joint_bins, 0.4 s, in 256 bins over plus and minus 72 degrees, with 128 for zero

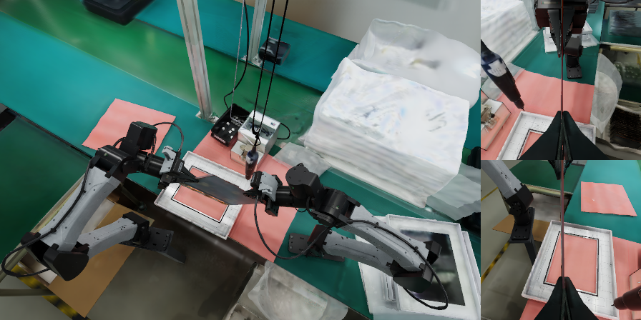R joints 67 43 48 -33 -17 -12, 94 -55 264, 16 88 -45, 99 -16 4, 2. L joints -17 57 62 -61 63 55, 118 101 292, -13 -92 -38, -99 16 -5, 2. Camera -160 -35 974, 46 1 -89, 6 -100 2

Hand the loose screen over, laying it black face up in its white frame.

128 128 129 128 128 128 0 128 128 128 128 128 128 79
